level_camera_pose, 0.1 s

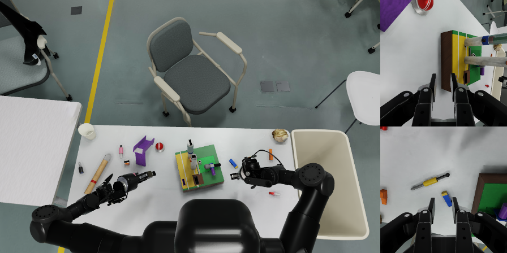R 246 1241 307, 4 97 22, -97 8 -21, 30. L -184 1226 298, 60 69 41, 70 -70 15, 24. Camera 1372, 0 91 41, 100 0 0
R561810327504597522403508479030 L454806325560569541570430515024

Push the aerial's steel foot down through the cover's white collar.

R563811326506597523400507496030 L455807323560569540570430516024
